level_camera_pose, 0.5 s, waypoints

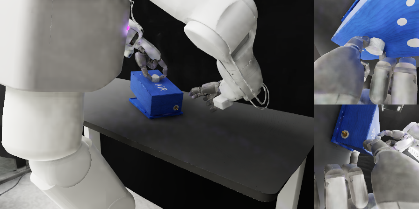R 128 256 924, -89 35 30, -44 -50 -74, 25, tips -41 -82 195, -38 -113 194, -19 -80 97, 0 -82 92, 20 -87 81. L -9 216 1053, 7 99 -13, 92 -1 40, 30, tips -43 81 196, -42 120 197, -17 78 100, 1 80 93, 21 82 84. Camera 347, 0 30 95, 100 0 0
R532564481411535530456450426025t500500500i500500500m500500500r500500500l500500500 L498554513507599487592499540030t500500500i500500500m500500500r500500500l500500500

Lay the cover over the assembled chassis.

R532564481411535530456450426026t500499500i500501500 L497555514509598483592499540000
